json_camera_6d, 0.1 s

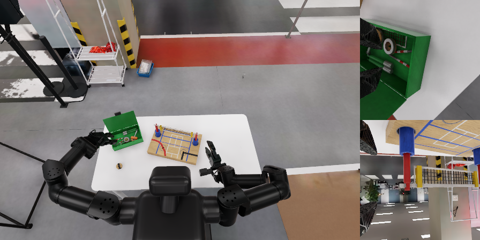R 180 156 1277, -31 -73 61, 0 -64 -77, 79. L -478 135 1378, 29 6 95, -65 -72 24, 33. Camera 1327, -1 -55 -84
{"right": {"position": [0.180, 0.156, 1.277], "rotation": [-0.951, 0.237, -0.198, 0.000, -0.641, -0.768], "gripper": 0.079}, "left": {"position": [-0.478, 0.135, 1.378], "rotation": [-0.702, 0.691, 0.172, -0.649, -0.720, 0.245], "gripper": 0.033}}

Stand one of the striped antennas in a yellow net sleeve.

{"right": {"position": [0.206, 0.155, 1.272], "rotation": [-0.960, 0.209, -0.186, 0.004, -0.654, -0.756], "gripper": 0.080}, "left": {"position": [-0.480, 0.132, 1.387], "rotation": [-0.743, 0.654, 0.142, -0.611, -0.750, 0.253], "gripper": 0.031}}
